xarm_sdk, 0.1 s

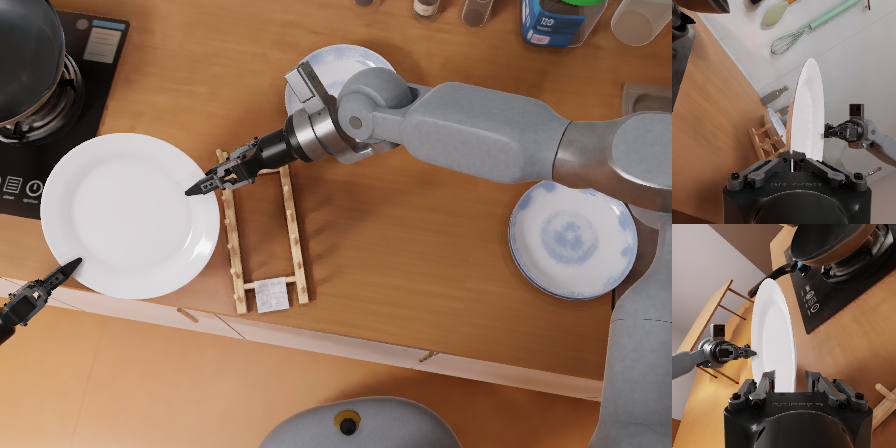R 500 175 169, -7 89 -45, 63 -31 -71, 36. L 428 373 121, 56 -82 -4, -40 -32 86, 3. Camera 152 27 1058, 28 -5 -96, -17 -99 0
right.set_servo_cartesian([499.8, 175.2, 169.5, -122.2, -32.9, 23.2])
right.set_gripper_position(303)
left.set_servo_cartesian([428.5, 373.1, 121.3, 93.0, -30.6, 32.8])
left.set_gripper_position(27)

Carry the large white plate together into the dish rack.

right.set_servo_cartesian([498.8, 176.5, 167.3, -122.3, -32.9, 23.2])
right.set_gripper_position(0)
left.set_servo_cartesian([428.6, 373.1, 121.4, 93.0, -30.6, 32.8])
left.set_gripper_position(0)
